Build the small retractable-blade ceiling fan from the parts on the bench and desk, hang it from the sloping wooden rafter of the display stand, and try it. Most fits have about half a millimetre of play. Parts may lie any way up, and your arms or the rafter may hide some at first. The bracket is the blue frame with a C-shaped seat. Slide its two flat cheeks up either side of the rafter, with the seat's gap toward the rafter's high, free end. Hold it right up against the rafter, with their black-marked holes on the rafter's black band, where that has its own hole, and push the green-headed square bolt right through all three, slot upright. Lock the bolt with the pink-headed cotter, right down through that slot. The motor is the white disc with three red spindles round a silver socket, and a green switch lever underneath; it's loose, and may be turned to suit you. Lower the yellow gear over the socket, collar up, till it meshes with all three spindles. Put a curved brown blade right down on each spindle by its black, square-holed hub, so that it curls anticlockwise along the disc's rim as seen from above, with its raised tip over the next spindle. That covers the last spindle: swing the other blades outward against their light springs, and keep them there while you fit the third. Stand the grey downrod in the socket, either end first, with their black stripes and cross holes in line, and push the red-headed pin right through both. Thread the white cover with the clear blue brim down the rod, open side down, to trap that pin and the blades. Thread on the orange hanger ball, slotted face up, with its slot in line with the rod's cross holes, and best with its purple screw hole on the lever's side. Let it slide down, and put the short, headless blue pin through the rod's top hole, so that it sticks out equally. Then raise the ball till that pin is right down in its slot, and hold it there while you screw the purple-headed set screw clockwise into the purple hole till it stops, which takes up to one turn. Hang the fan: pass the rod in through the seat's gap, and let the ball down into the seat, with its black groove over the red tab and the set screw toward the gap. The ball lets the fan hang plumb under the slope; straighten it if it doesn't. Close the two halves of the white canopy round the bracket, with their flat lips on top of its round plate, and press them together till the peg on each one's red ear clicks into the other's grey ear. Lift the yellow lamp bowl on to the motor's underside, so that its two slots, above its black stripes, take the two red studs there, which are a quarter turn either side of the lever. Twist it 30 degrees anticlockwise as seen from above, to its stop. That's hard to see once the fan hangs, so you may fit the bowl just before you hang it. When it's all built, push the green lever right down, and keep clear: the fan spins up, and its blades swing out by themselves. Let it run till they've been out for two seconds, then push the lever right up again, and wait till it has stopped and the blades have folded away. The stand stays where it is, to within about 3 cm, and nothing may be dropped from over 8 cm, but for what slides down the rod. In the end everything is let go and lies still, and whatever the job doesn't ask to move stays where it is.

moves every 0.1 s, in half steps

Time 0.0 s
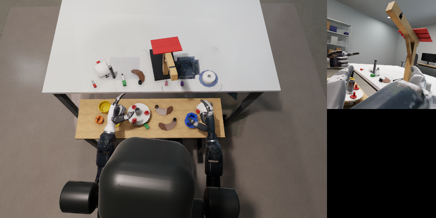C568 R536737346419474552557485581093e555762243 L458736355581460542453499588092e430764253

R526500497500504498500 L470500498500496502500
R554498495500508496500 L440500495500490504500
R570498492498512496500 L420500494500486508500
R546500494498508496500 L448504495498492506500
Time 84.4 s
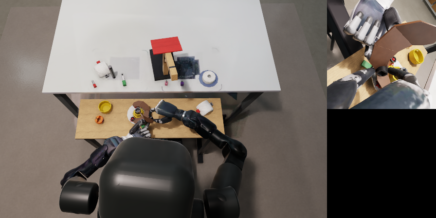C568 R484759344427566484440448560019e577737296 L481759341563475574536593502025e400754267

L515496509
L515498509
L515496509
R498500496 L512496507
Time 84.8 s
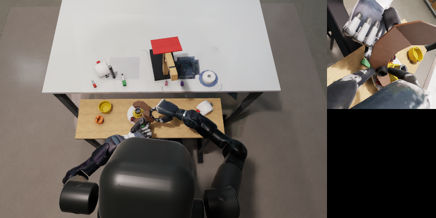C568 R485759345427567485441448561019e577737296 L482759343562475574535594502025e401755268

R496498494 L510494503
R494498492 L508496502
R494498492 L506496500
R494498492 L506496500
R496498494 L506496500
R496498494 L506496500
R496498494 L506496500
R496498494 L506496500
R496498494 L506496500
R496498494 L506496500
R496498494 L506496500
R496498494 L506496500
R496498494 L506496500500502500471
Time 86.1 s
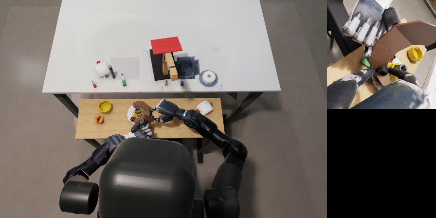C568 R485759345427566485440448561019e577736296 L483759343563476574535594501017e402755269

R496498494 L506496500500502500471
L504494502500502498494
R502502504 L504496500
R502502502 L504496500
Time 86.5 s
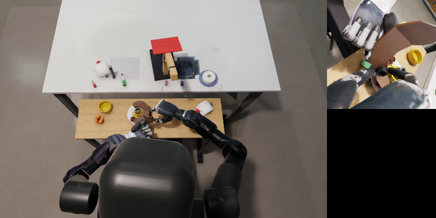C568 R484758344426566485440447560019e577736297 L483759343563476574535594500000e402755269

L502496500
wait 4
L502500500500500500533
L502500500500500500533
L502496500502500500522
R500508496 L502492500502500498505
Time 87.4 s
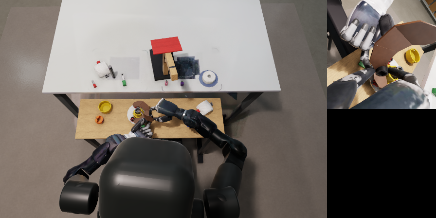C568 R484757345426565486441446560019e577736297 L483761343563478574534594499026e402755269

R500510496 L502492500
R500510496 L502492500
R502510496 L502494500
R500510496 L502494500
R500510496 L502494500
R502510496 L502494500
R502510496 L502496500
R502510496
R502512496
R502512496
R502512496
R502512496
R502512496
R500512496
R500512496
R502512496
R502512496 L491502488
R502512496 L483506477
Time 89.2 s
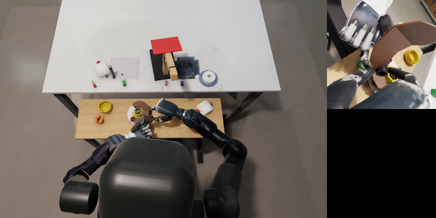C568 R484756344425564485441445560019e577736297 L483760342563476574536593500026e402755268

R502514498 L476510471
R506516502 L476516471
R506508508 L473526479496498506500
R504498508 L475532487494498508500
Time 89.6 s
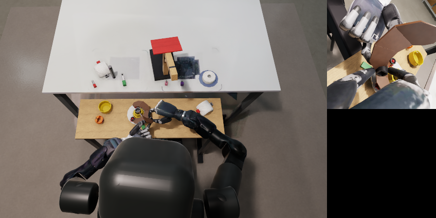C568 R484759343427566483439448560019e577737297 L482756338563471572539592503026e399754265

R504496508 L473536489492496508500
R502496506 L473536489492496508500
R502496504 L471538488492498508500
R500496502 L471538488492498508500
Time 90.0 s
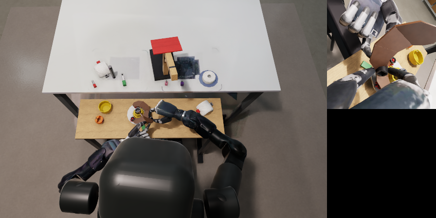C568 R484759343427566484439448560019e577737297 L480757336563471572539592503026e398754263

L471538488493496510500
L476536491493496510500
L480536495492496508500
L482534499492496508500
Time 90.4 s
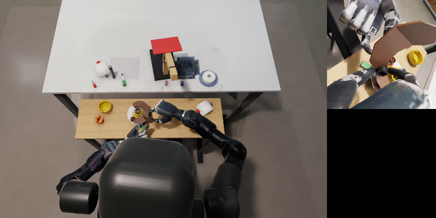C568 R484759344427566484440448560019e577737297 L479757335563471572539592503026e397754261

L482534499492496508500
L482534501492498508500
L482534501492498508500
L486526501494498508500
